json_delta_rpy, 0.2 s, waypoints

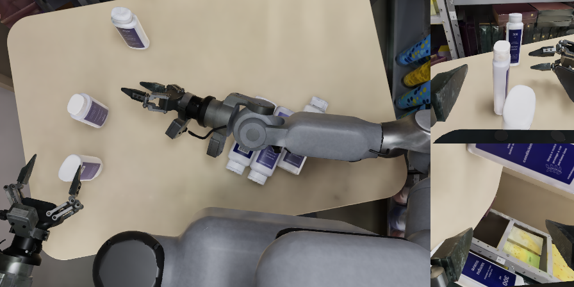R 323 320 104, 24 94 -22, -40 30 86, 79. L 136 420 234, 96 -12 -26, -12 -99 0, 88. Camera 146 117 1045, 7 0 -100, 11 -99 0

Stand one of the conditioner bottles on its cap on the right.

{"right": {"position": {"x": -23.5, "y": 10.9, "z": 2.3}, "rotation": {"roll": -1.7, "pitch": -12.2, "yaw": 1.6}}, "left": {"position": {"x": -0.6, "y": -0.3, "z": -0.6}, "rotation": {"roll": 0.0, "pitch": 0.1, "yaw": 0.0}}}
